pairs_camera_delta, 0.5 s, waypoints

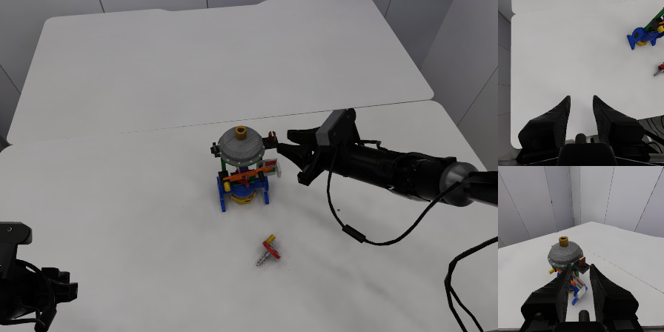R 73 -44 646, -80 -28 53, 56 -65 51, 28. L -295 168 515, 0 13 99, 100 1 0, 36. Camera 688, 0 -60 -80

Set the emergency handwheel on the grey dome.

R: position x=+3 y=+1 z=+0 rotation rx=-0.1 ry=+0.2 rz=+0.2 grip=+1 | L: position x=+0 y=+0 z=+0 rotation rx=+0.0 ry=+0.0 rz=+0.1 grip=+1
